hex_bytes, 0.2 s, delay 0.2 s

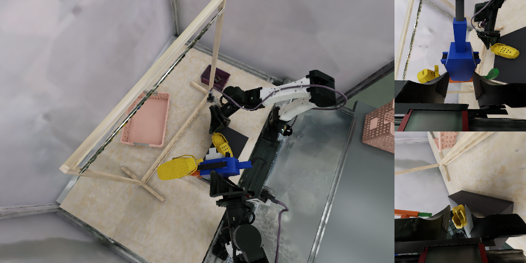R 72 878 287, -75 50 -44, 43 87 24, 41. L 70 626 54, -9 16 98, 51 86 -9, 62. Camera 1007, 0 95 31, 100 0 0

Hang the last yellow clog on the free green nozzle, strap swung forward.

8008008008017EF7F8FFF7FE804801800800800C17
